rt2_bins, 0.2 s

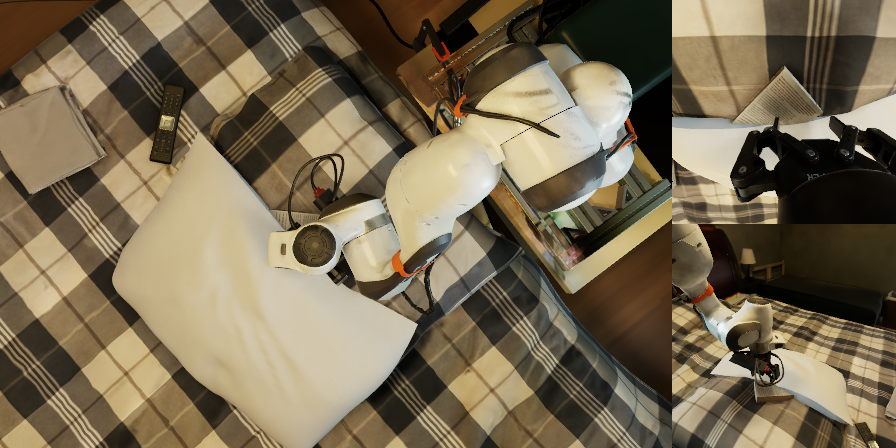R 480 -70 148, -1 0 -100, -13 99 0, 87. Camera 484 -16 1593, -5 -6 -100, -82 58 1

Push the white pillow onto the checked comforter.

0 128 128 128 128 128 128 0
